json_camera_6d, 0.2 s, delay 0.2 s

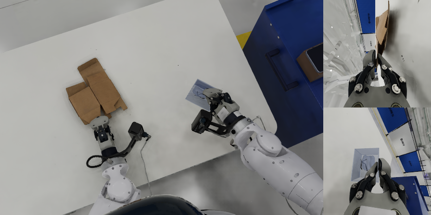R 143 -50 1081, -55 -71 44, 37 -68 -64, 2. L -198 39 1113, -35 -84 42, 10 41 91, 2. Camera 1126, 0 -27 -96
{"right": {"position": [0.143, -0.050, 1.081], "rotation": [-0.750, 0.191, -0.633, 0.365, -0.678, -0.638], "gripper": 0.002}, "left": {"position": [-0.198, 0.039, 1.113], "rotation": [0.932, -0.357, 0.063, 0.096, 0.410, 0.907], "gripper": 0.002}}

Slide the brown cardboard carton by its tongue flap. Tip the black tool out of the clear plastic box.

{"right": {"position": [0.142, -0.051, 1.079], "rotation": [-0.813, 0.340, -0.472, 0.187, -0.615, -0.766], "gripper": 0.000}, "left": {"position": [-0.198, 0.040, 1.121], "rotation": [0.926, -0.364, 0.101, 0.085, 0.462, 0.883], "gripper": 0.018}}
